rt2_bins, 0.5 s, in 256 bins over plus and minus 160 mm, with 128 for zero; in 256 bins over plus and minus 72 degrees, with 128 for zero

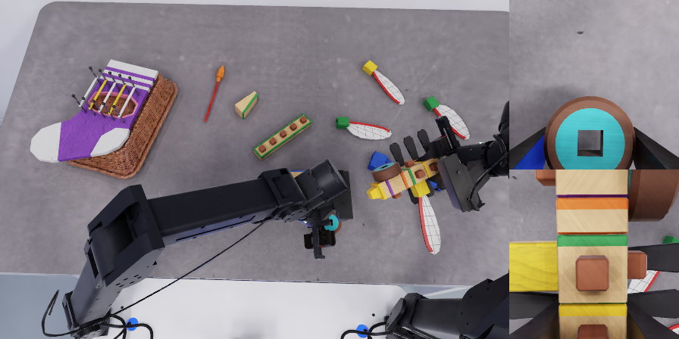R 286 -331 163, 26 39 -88, 79 43 43, 31. L 203 -162 47, 1 -49 -87, -100 -4 1, 51. Camera -12 -14 824, 39 1 -92, 3 -100 0

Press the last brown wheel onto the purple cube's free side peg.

0 128 128 128 128 128 128 210 128 128 127 128 128 128 150
